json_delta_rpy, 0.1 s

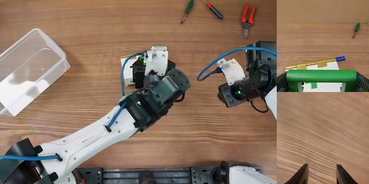R 254 -254 146, 16 7 -98, 37 -93 -1, 32. L 346 -18 215, 91 0 -42, 0 -100 -1, 70. Camera 62 27 786, 31 0 -95, -2 -100 0

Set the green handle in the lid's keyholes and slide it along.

{"right": {"grip": 0.35}, "left": {"position": {"x": 6.1, "y": -1.6, "z": -6.9}, "rotation": {"roll": -0.5, "pitch": -3.6, "yaw": 1.2}, "grip": 0.68}}
